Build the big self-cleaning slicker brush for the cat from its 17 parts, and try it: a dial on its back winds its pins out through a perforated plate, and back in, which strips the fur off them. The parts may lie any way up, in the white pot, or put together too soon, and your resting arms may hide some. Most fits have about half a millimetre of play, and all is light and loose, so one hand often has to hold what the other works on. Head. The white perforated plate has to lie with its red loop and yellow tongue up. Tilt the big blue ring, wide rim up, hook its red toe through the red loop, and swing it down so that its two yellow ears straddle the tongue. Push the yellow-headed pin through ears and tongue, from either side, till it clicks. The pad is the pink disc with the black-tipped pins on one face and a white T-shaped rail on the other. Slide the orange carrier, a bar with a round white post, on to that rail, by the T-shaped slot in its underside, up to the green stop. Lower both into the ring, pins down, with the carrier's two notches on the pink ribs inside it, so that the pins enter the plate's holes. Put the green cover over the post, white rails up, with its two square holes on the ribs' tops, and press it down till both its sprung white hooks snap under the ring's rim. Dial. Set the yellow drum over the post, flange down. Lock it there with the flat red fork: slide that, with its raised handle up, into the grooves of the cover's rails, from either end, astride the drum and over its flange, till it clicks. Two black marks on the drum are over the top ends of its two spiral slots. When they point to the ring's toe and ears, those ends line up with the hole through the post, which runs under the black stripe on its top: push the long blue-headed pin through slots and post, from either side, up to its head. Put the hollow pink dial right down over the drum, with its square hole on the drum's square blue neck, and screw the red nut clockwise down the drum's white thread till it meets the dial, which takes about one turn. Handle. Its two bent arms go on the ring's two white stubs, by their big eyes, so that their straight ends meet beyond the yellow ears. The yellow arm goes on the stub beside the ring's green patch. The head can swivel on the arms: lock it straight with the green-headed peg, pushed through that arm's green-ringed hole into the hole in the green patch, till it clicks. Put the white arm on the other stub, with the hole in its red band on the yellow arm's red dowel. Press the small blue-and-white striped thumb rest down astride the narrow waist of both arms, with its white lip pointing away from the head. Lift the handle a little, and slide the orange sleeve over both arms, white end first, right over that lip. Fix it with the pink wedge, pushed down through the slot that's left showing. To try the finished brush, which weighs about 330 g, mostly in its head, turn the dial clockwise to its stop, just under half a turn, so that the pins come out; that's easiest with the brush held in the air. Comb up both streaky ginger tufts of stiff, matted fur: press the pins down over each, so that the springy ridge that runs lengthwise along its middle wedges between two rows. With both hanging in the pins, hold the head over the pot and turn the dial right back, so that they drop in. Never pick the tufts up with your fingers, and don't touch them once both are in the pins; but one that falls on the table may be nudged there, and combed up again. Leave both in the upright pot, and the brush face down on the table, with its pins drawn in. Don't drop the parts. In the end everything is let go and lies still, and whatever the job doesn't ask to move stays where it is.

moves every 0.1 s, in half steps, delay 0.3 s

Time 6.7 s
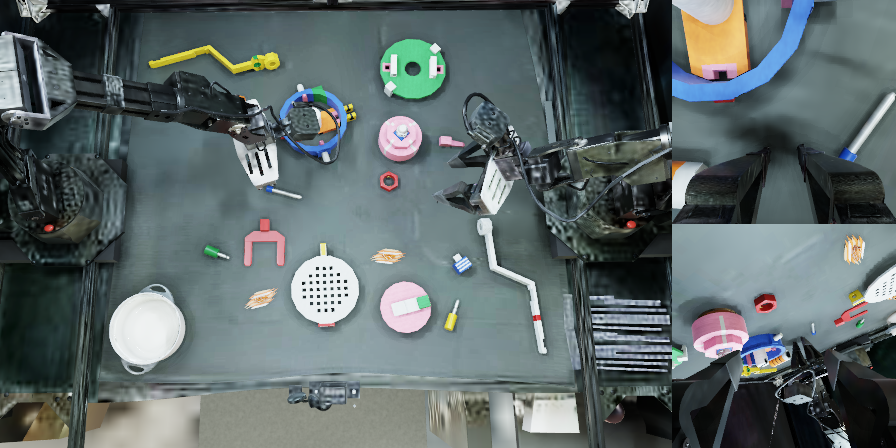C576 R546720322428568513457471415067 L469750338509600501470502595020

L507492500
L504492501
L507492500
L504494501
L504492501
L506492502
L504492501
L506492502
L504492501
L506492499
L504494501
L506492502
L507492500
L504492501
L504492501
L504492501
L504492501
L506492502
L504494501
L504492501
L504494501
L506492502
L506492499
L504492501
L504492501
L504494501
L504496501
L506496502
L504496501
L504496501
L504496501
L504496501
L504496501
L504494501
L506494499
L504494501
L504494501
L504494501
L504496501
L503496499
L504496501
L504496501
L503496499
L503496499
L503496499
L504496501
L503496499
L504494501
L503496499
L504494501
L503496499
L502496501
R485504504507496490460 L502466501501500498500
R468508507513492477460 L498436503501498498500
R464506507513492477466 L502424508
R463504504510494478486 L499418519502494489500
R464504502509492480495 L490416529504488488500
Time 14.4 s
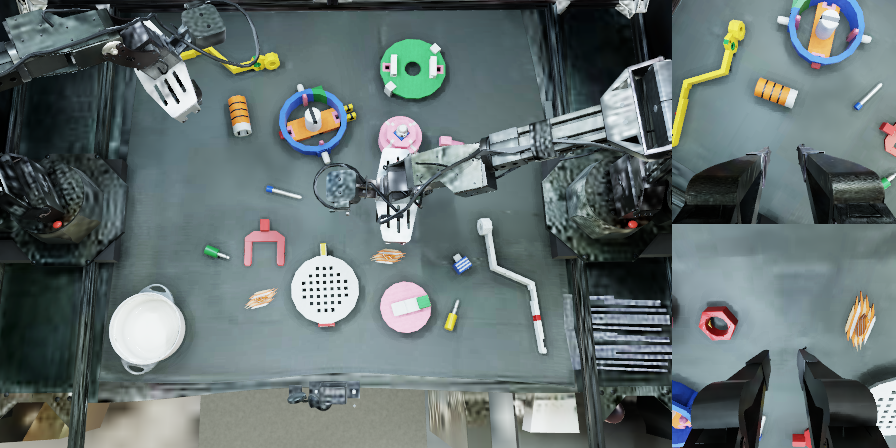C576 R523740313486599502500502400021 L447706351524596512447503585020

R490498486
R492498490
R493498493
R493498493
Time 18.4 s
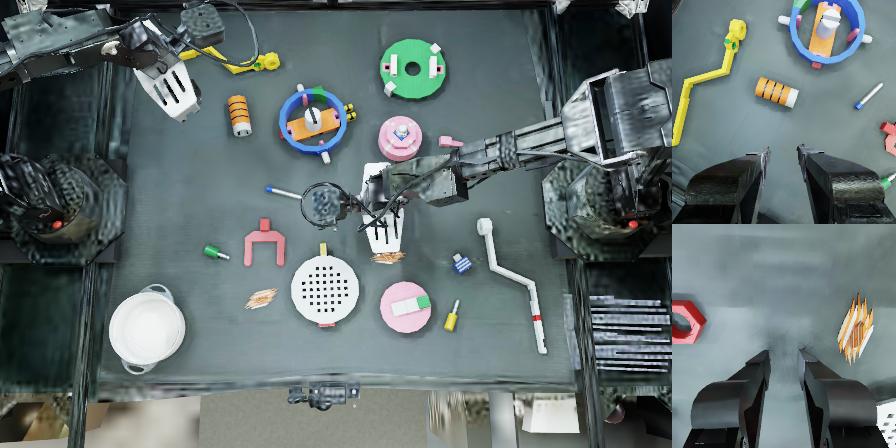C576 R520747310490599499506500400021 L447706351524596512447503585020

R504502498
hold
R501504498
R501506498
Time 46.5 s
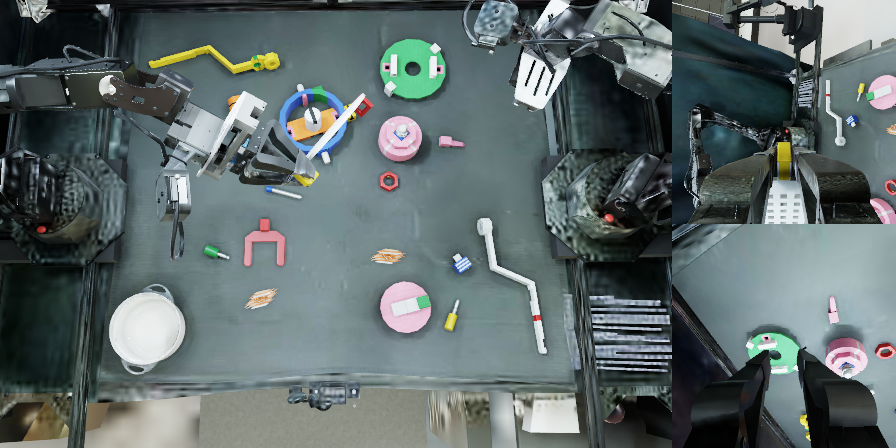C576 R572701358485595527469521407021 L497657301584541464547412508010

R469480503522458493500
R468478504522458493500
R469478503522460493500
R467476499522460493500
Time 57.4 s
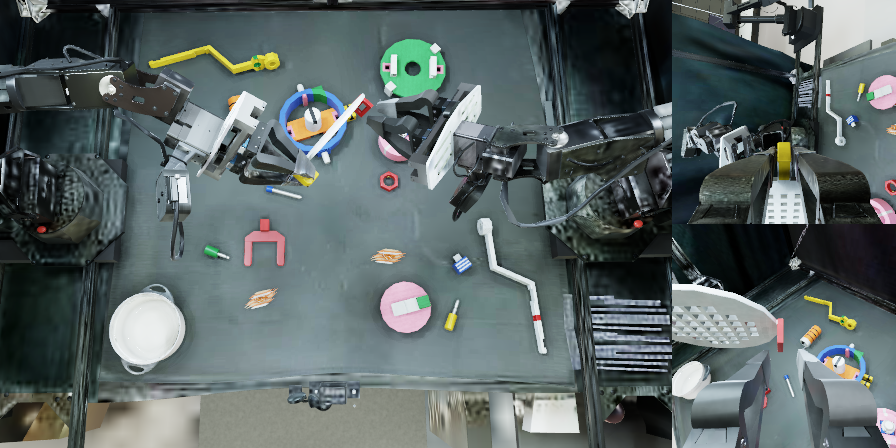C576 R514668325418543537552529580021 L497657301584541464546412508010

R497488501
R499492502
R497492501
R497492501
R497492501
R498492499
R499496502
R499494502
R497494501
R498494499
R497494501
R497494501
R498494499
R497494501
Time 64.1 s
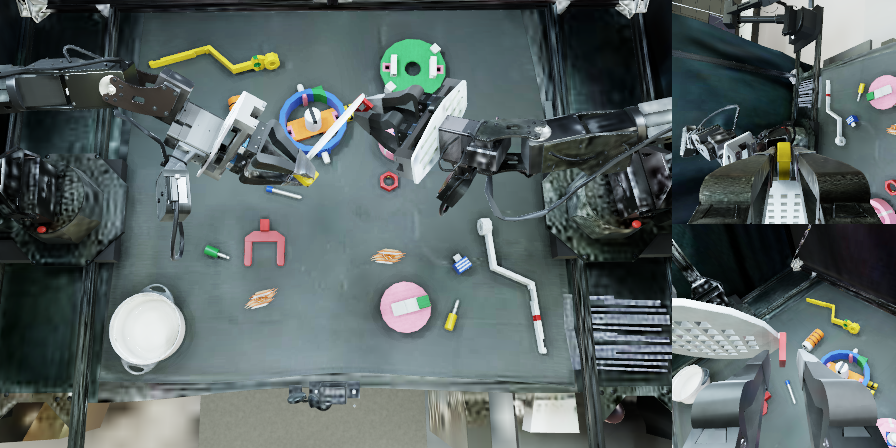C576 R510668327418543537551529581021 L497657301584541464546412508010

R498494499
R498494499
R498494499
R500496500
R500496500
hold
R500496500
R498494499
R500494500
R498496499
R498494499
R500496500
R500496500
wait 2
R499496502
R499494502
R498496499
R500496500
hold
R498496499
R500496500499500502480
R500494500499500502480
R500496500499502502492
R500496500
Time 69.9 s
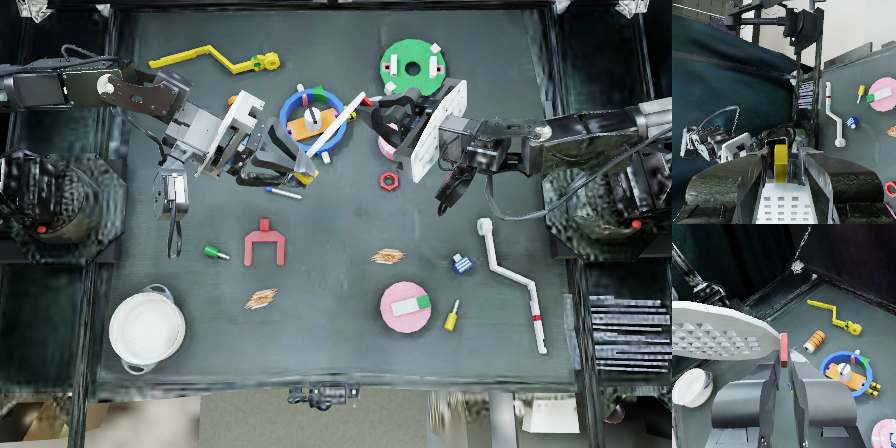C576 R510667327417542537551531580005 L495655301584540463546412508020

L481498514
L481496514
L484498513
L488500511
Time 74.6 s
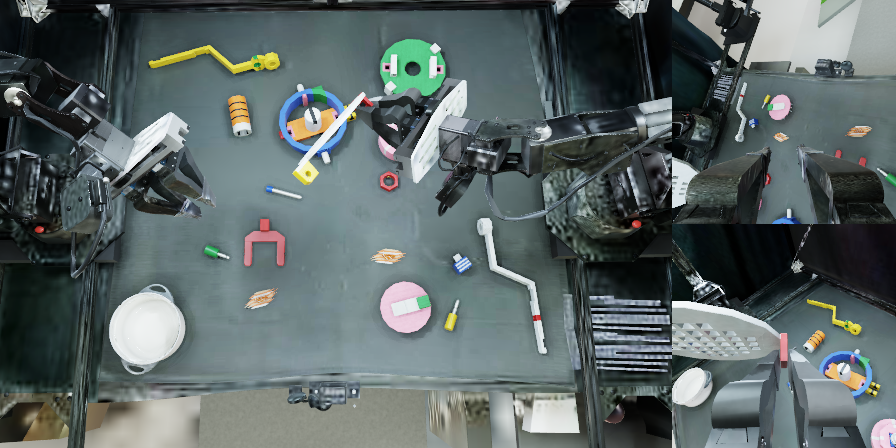C576 R510668327417542537551531580005 L462670294559570460581451533020

L439550511505474535500
L441546518508472530500
L444544522510472528500
L464532517508482520500
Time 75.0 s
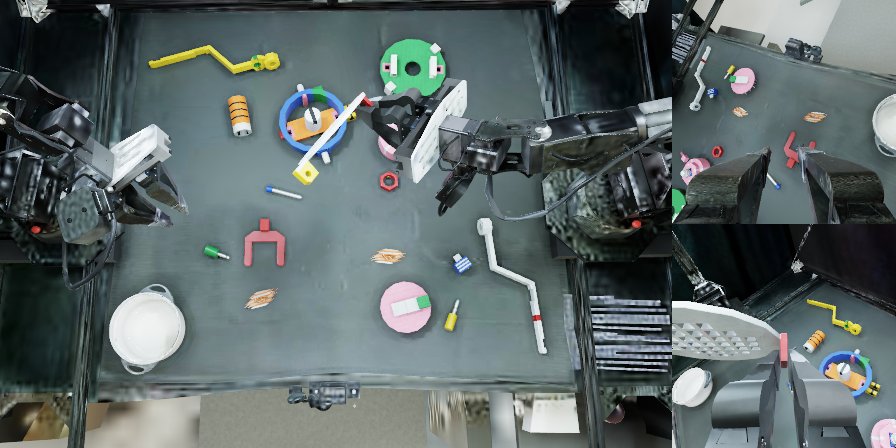C576 R510668327417542537551531580005 L451677294547582467583471547020

L469528517510482517500
L471524521509480516500
L470524518510480514500
L483518515508488510500
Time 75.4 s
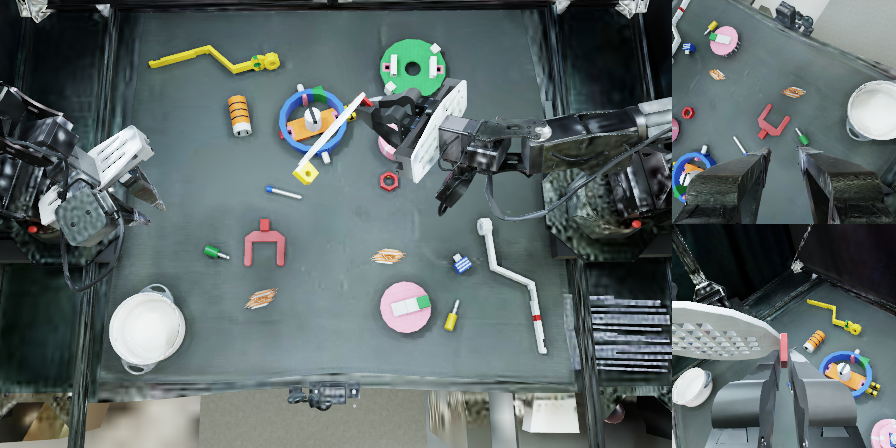C576 R510668327417542537551531580005 L443682297540588476578480559020

L484518513509490508500
L486518513506490509500
L486518513507490507500
L489514512507492507500
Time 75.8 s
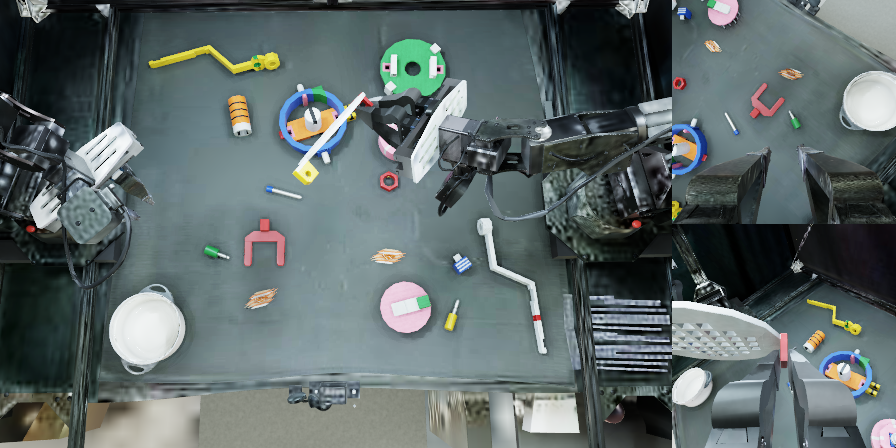C576 R510668327417542537551531580005 L439684299537591482572484567020

L489514512505494506500
L489514512505494506500
L490514510505492506500
L492514512505492506500
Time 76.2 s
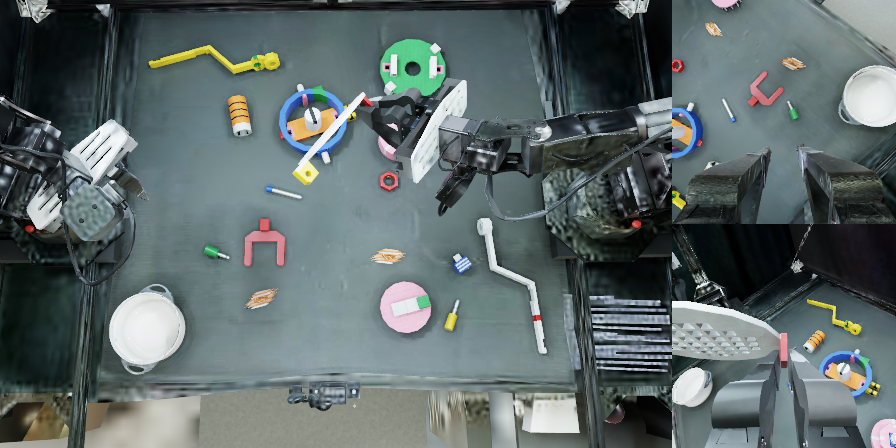C576 R510668327417542537551531580005 L436685301535592485569485571020

L495512507507496505500
L498510503505500503500
L501510503505502503500
L502510504
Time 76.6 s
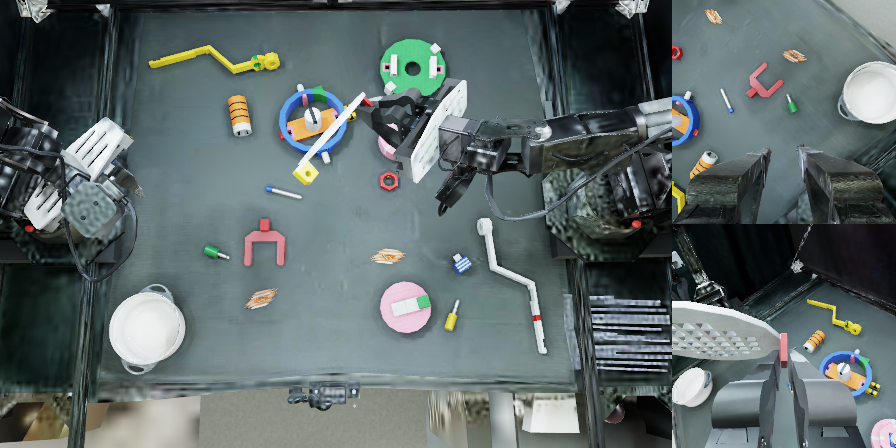C576 R510668327417542537551531580005 L435686302534593488565486574020

L502510504
L502510504
L502508504
L502508504
L502510504
L504508505
L502508504
L502508504
L502508504
L503508502
L503508502
L502508504
L504508505
L502510504
L504508505
L504508505
L502508504
L502510504
L502508504
L502510504
L504508505
R500530510492506490496 L504508505
R501556523486514481497 L504508505
R501556523486516481497 L504508505
R503558524485518480496 L504508505
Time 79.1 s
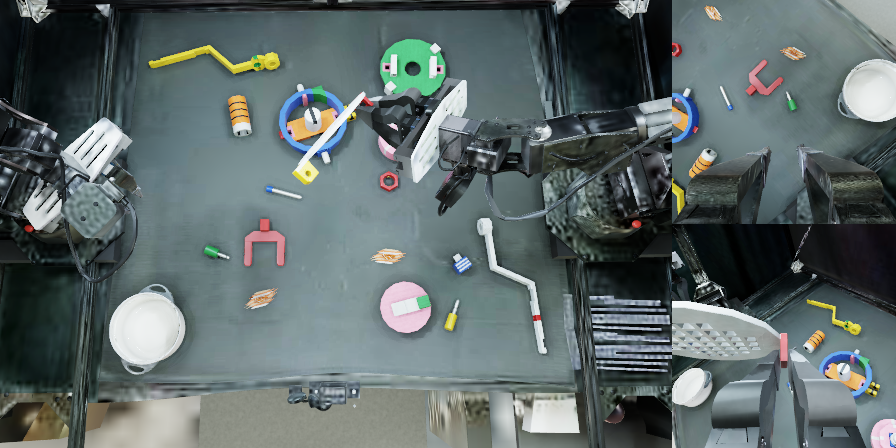C576 R510669327418544537552531579005 L434686302533593488566486574020

R503566524483518476496 L502508504
R501550520484514481497 L502510504
R504554519482516480497 L502508504
R506564516480518476497 L503508502
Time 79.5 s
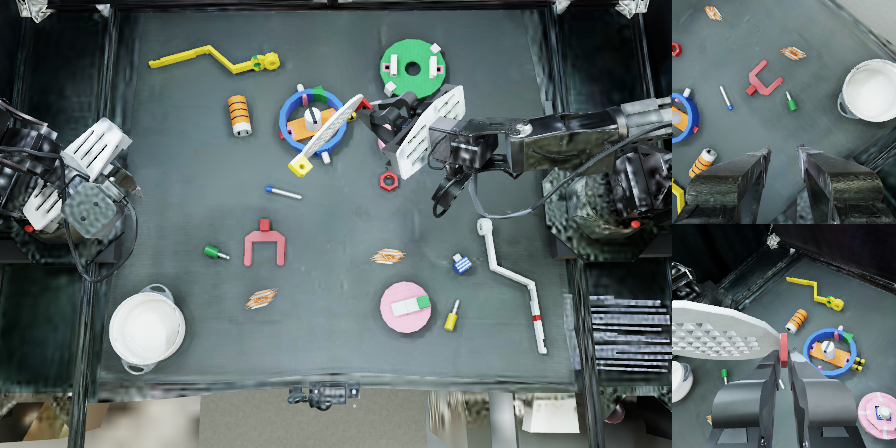C576 R512681331429558540564529571005 L434686302533593488566486574020

R505550511484514481497 L502508504
R507552507482514480497 L503508502
R510560507477516477497 L504508505
R508548506483514483497 L502508504
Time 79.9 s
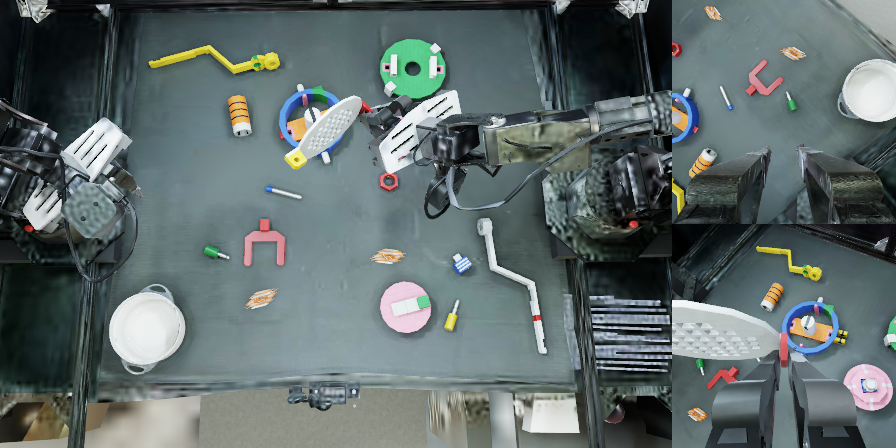C576 R513691334442571540574526562005 L434686302533593488566486574020

R511550502479514481497 L502508504
R514558497476516479497 L502508504
R519568496471518472497 L504508505
R520568492468518473497 L504508505
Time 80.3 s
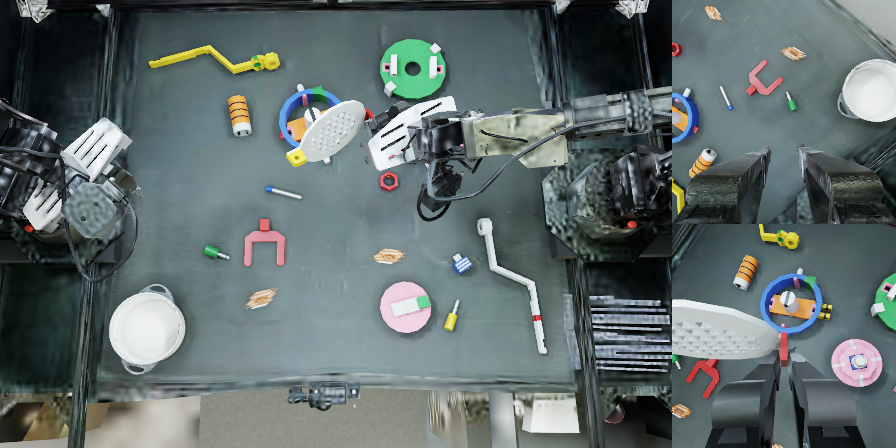C576 R515701335454581536582522553005 L434686302533593488566486574020

R520566485465518473497 L504508505
R519562479465516473497 L503508502
R518558474464516475497 L504510505
R516554470463516477497 L502510504
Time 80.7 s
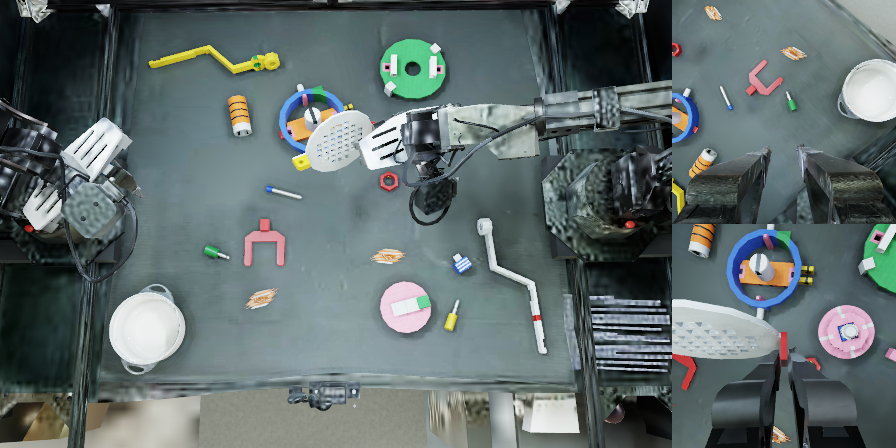C576 R520713334473593524590515541005 L434686302533593488566486574020

R513550467460516477497 L502508504
R512546465459516479497 L502508504
R508538460458514480497 L502508504
R507534459456514482497 L504508505
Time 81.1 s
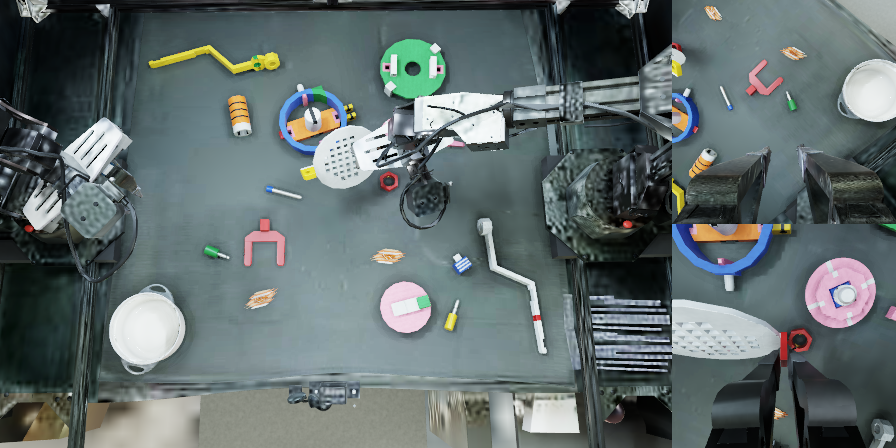C576 R523724330490599505595508531005 L434686302533593488566486574020

R502528455455514484497 L504508505
R498524457456514486497 L504510505
R494516457455514488497 L502508504
R489512456454514490497 L502510504
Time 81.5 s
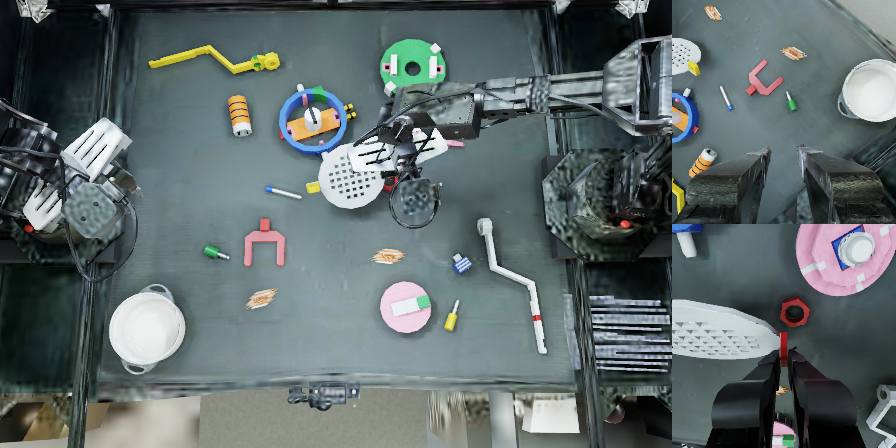C576 R525731324502598481598502522005 L434686302533593488566486574020

R484506457454516493497 L502508504
R481502458453516494497 L502508504
R476496461452516499497 L503508502
R472492466452516499497 L502508504
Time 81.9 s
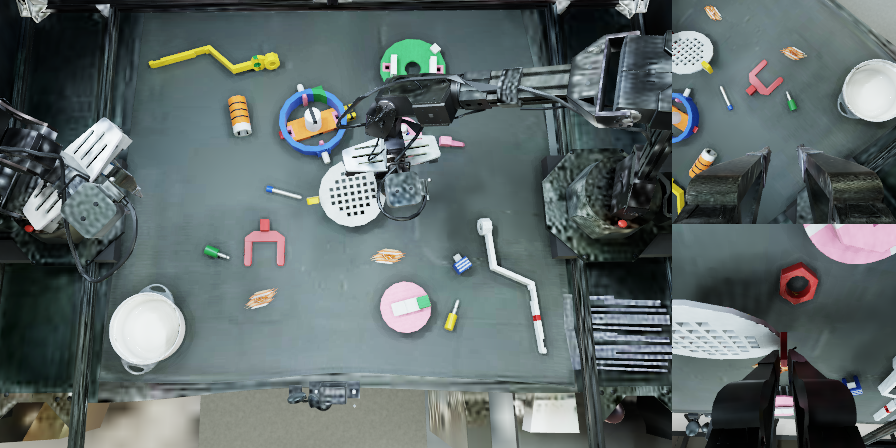C576 R525735317507590457599499514005 L434686302533593488566486574020

R474500475461514500497 L504508505
R478508480472510502497 L504508505
R483510483479508502497 L504508505
R486502488486506503497 L504508505
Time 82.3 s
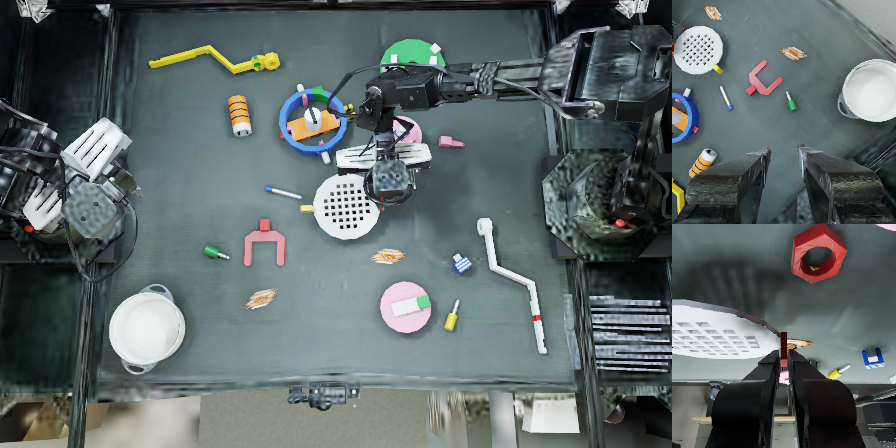C576 R522736313505576435600499506005 L434686302533593488566486574020

R489502495492504504497 L504508505
R491502496 L502508504
R492506497 L504508505
R493508495 L503508502
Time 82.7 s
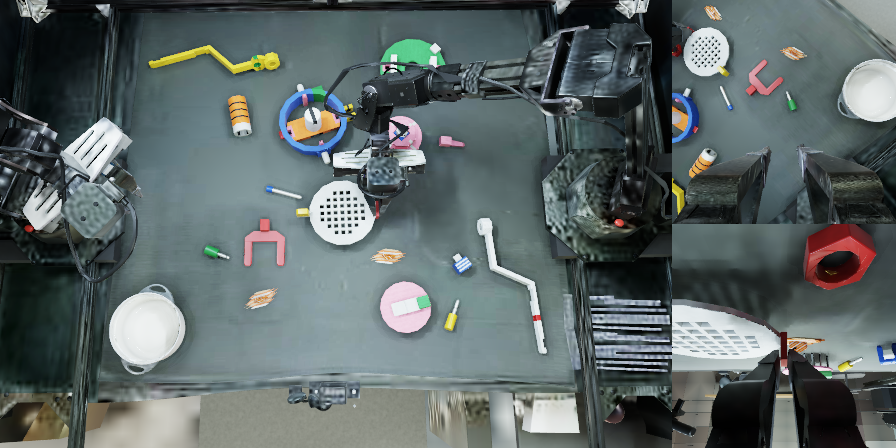C576 R520739311503571430600500504005 L434686302533593488566486574020

R494508498 L502508504
R495504497 L503508502
R496498495 L502508501
R496494495 L503506502
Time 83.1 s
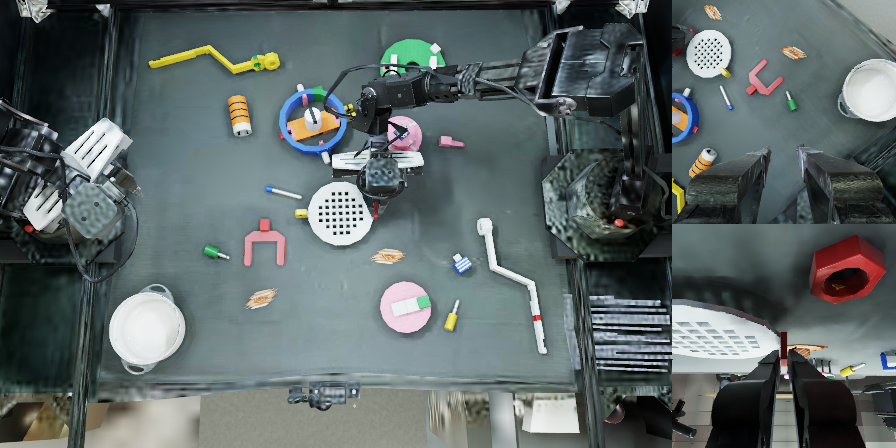C576 R520742311502571430600501504005 L434686302533594488566486574020

R499494494 L503508502
R498492496 L501508503
R497492493 L503506502
R495492497 L503506502
R498492496 L503506502
R498492496 L503508502
R497492493 L503506502
R496492495 L502506501
R498492496 L503506502
R498492496 L503506502
R497492493 L503506502
R498492496 L503506502
R496492495 L503506502
R498492496 L502506501
R496492495
R496490495
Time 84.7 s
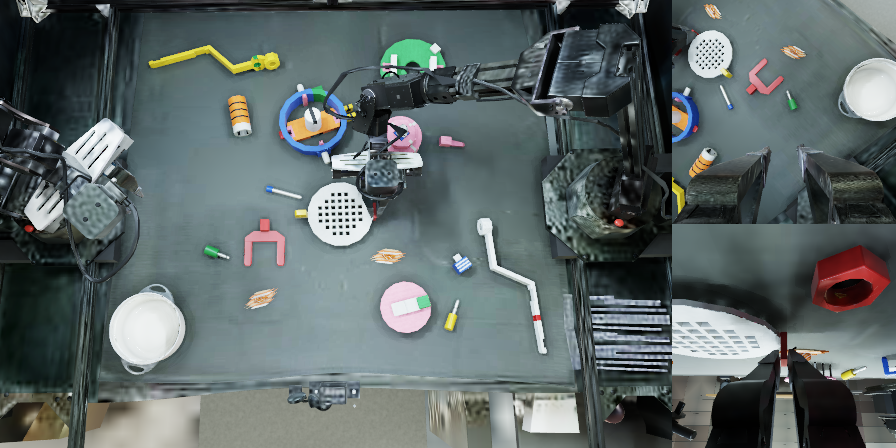C576 R520742311502571430600501503005 L435687302533594489566486574020

R497492493
R498492496
R496492495
R496492495
R498492496
R499492494
R498492496
R499496494
R498502492496502499497
R498502492
R501504491
R501508488496502499497
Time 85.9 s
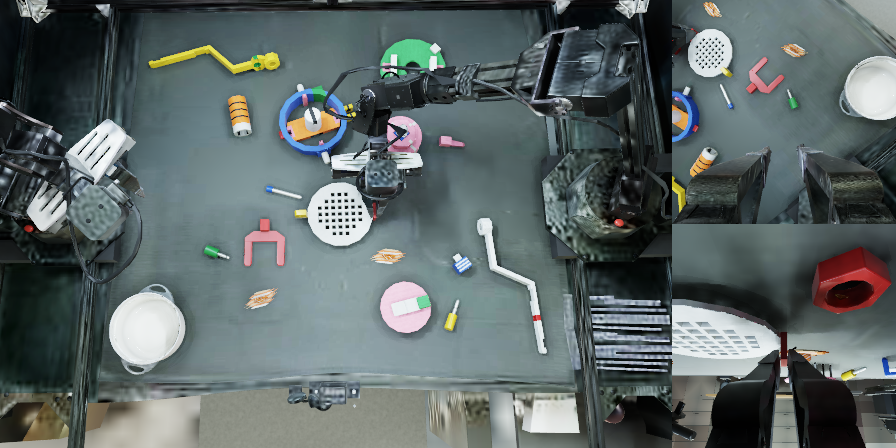C576 R520743311502571430600501503005 L435687302532594489566486574020

R501504491
R502500489
R501496491
R501496491
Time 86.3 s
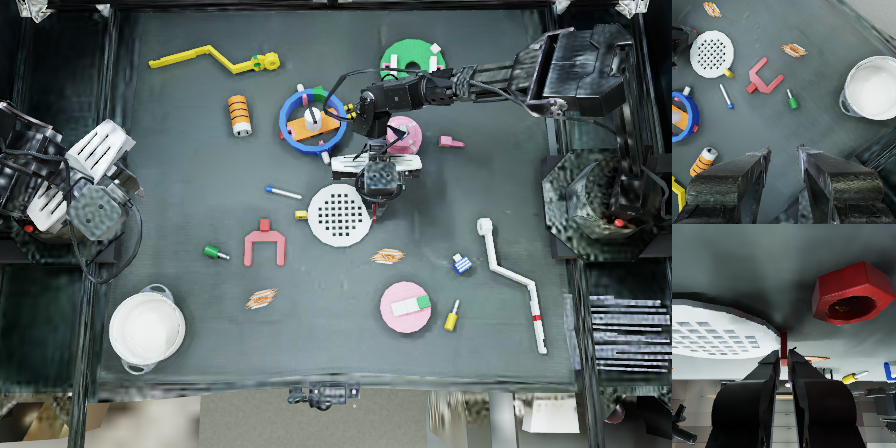C576 R520745311502571429600500503005 L435687302532594489566486574020

R501496491
R501496491
R501496491
R501496496
R502496494
R501496496
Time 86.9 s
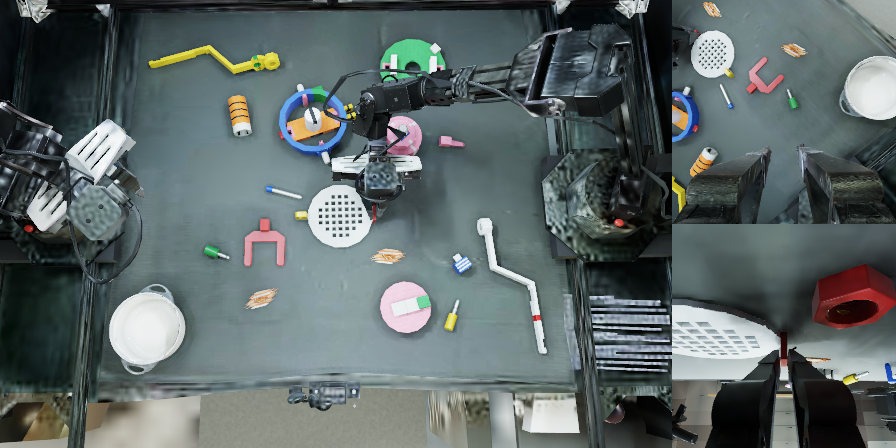C576 R520745311502570429600500503005 L435687302532594489566486574020

R501496496
R502496494
R502496494
R499494494
R501496496
R502496497
R502498497
hold
R501496498
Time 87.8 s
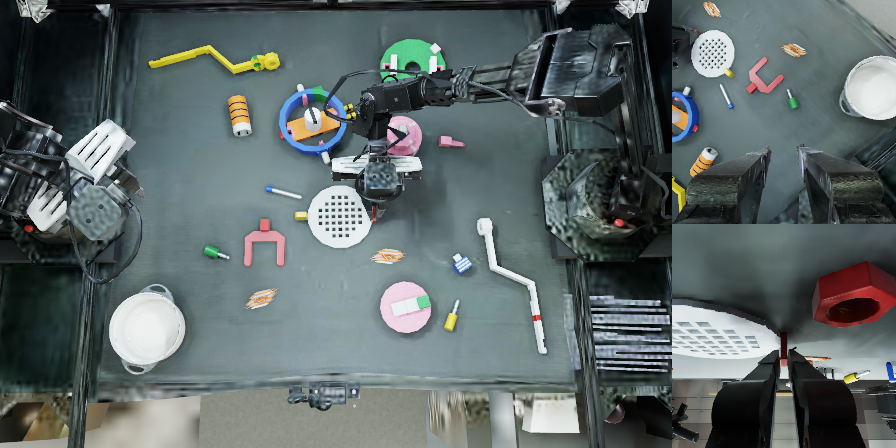C576 R520745310501570428600500502005 L435687302532594489566486574020

hold
R501496496
R501496496
R499496497
hold
R499496497
R499496497
R500496500498500499514
R501498498498500499508
R500498500500500500505
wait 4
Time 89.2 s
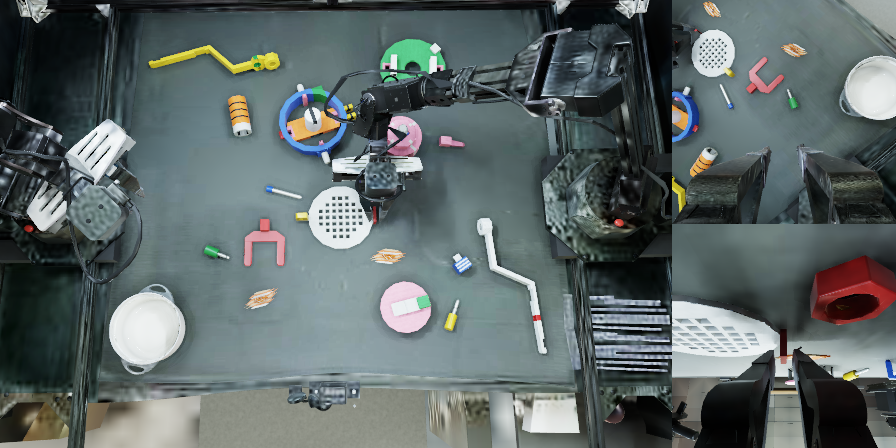C576 R520745310502569428600500502013 L435687302532594489566486574020

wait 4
R498470511 L500500500500500500506
R499442519 L500500500500500500506
R496442519
R503448492508496498500
R513456460513494495500
R516458438515490493500
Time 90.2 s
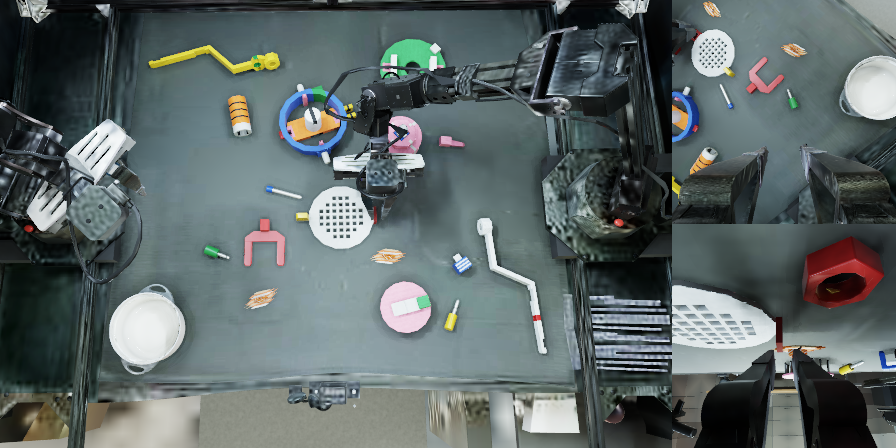C576 R521740311503569428600499503013 L435687302532594489566486574025

R525464422515486493500 L528502509504496505500
R529472423516488491500 L555506519506492512500
R533474423517488493500 L576506528510486514500
R536476423519490494500 L581510534510484514500
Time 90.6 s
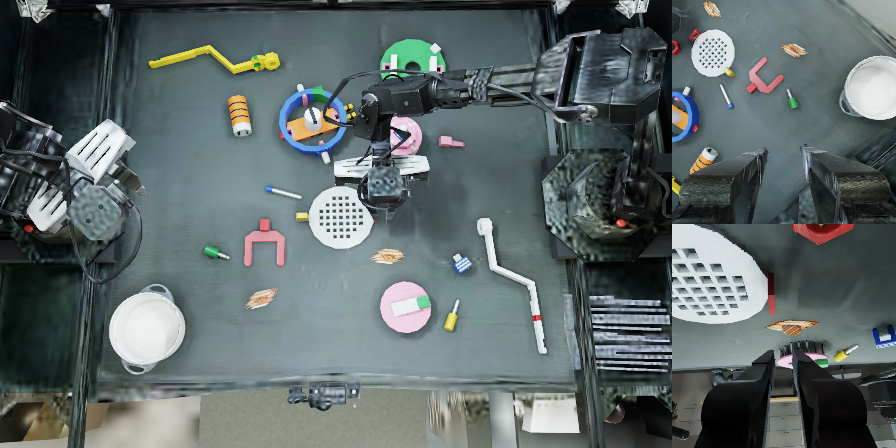C576 R523734303509574434600493507013 L435688302531594490567486573025

R540476425519490494500 L581510534510486514500
R541476426518490495500 L580512536510486514500
R543476430518488498500 L576516538508486513500
R548476431518490498500 L571522542508488513500
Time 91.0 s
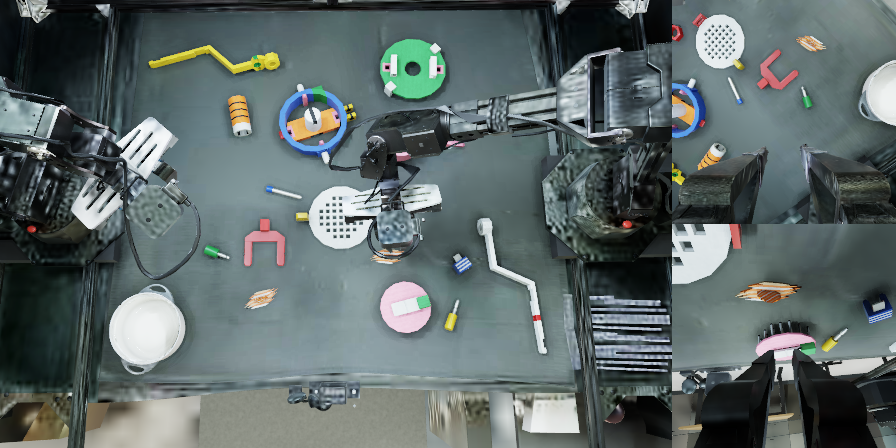C576 R529730290517580443598487511013 L448691307521598497563489577025

R549476432519490501500 L569524545507488515500
R532482457512494501500 L546512532504490508500
R537484460511494502500 L542514534505492506500
R544484457513496502500 L548520540504492508500
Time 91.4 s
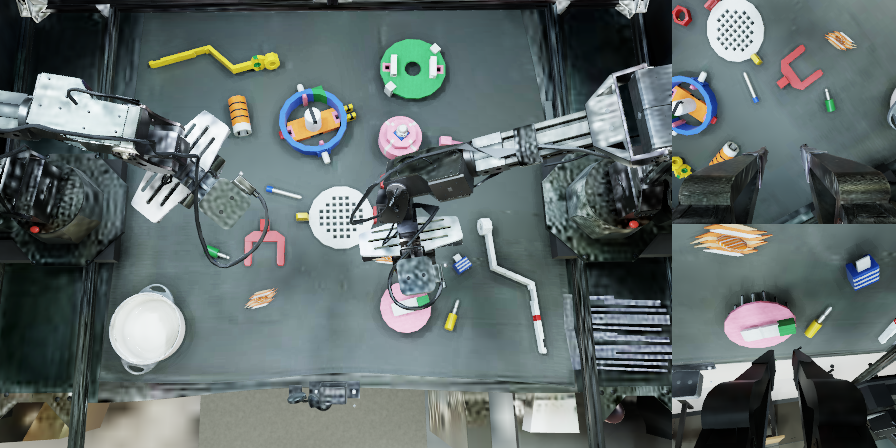C576 R537726278522586453597483515013 L461696312511599503559491581025

R553478444517492504500 L556530549505488511500
R562478438515490506500 L556534553505488511500
R563476444516492509500 L551536552506488512500
R562478448516492509500 L548536553505490511500
